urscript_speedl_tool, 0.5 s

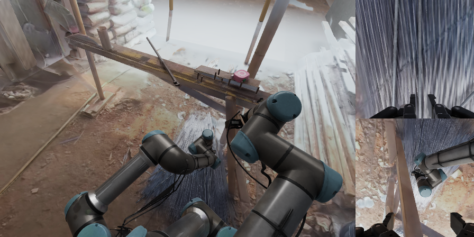R 267 554 461, 1 87 50, -100 1 0, 87. L 250 1224 716, 11 99 4, -98 10 18, 22. Camera 1284, 1 74 67, 100 -2 0

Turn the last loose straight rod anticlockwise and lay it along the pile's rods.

speedl(in_tool([0.000, 0.000, 0.000, 0.00, 0.00, 0.00]), a=5) # right
rq_move(1) # right
speedl(in_tool([0.120, 0.197, 0.007, -0.05, 0.02, 0.60]), a=5) # left
rq_move(192) # left
